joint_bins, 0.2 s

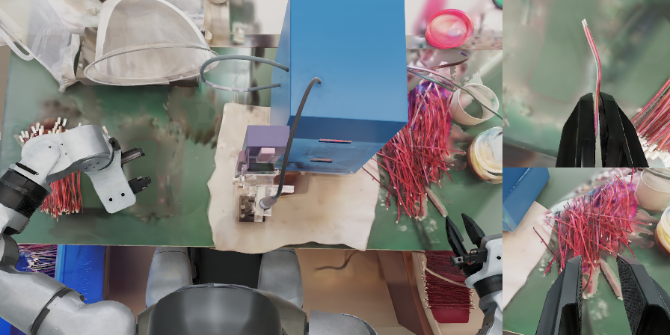R joints 45 -54 -33 15 58 -8 53, 147 -399 115, 87 16 -47, 17 -98 -1, 24. L joints -68 73 -70 2 14 -36 -72, 245 192 68, -2 -1 -100, -41 91 0, 2. Camera 148 -2 855, 12 -6 -99, -1 -100 6

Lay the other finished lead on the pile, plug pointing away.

128 128 128 128 128 128 128 74 135 148 137 153 182 66 183 0
